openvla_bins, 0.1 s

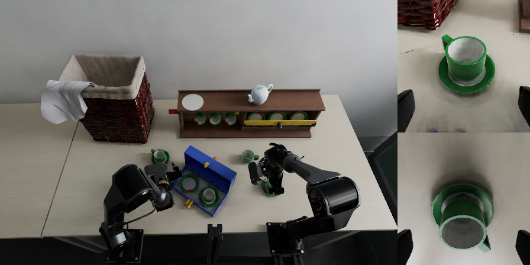R 300 194 966, 20 53 82, 1 -84 54, 97. L -163 155 1033, -19 -42 89, 97 -21 11, 99. Camera 998, -3 -55 -83

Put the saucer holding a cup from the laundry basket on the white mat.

128 128 128 128 128 128 250 128 128 128 128 128 128 255
